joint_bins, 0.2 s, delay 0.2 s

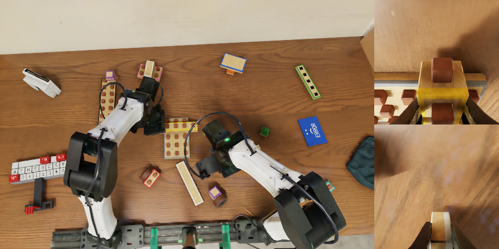R joints 30 92 51 -49 0 -83, 219 -124 45, -1 0 -100, 93 38 -1, 16. L joints -19 118 84 -50 15 -111, 370 84 44, 0 -26 -96, 100 4 -1, 32. Camera 48 -5 911, 35 0 -94, -4 -100 -1

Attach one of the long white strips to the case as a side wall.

126 131 136 124 129 155 2 128 128 128 128 128 127 0
